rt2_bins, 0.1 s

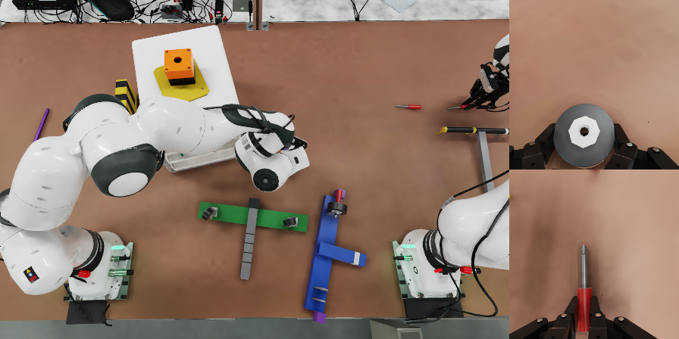R 552 -808 16, -3 26 -96, 100 9 0, 16. L 363 -116 15, 58 -32 -75, -48 -87 0, 64. Camera -98 20 1039, 36 0 -93, -1 -100 -1

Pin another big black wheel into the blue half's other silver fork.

0 128 128 131 128 128 128 254 128 128 130 128 128 128 186
